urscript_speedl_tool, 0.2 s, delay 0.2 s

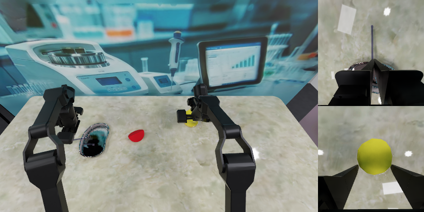R 177 648 525, -3 91 41, 100 1 5, 77. L -396 631 429, -19 98 -2, -7 0 100, 0. Camera 701, 0 72 69, 100 0 0

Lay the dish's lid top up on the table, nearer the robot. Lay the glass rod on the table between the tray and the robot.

speedl(in_tool([0.000, 0.000, 0.000, 0.00, 0.00, 0.00]), a=5) # right
rq_move(44) # right
speedl(in_tool([-0.001, -0.003, 0.036, 0.01, -0.04, -0.01]), a=5) # left
rq_move(151) # left
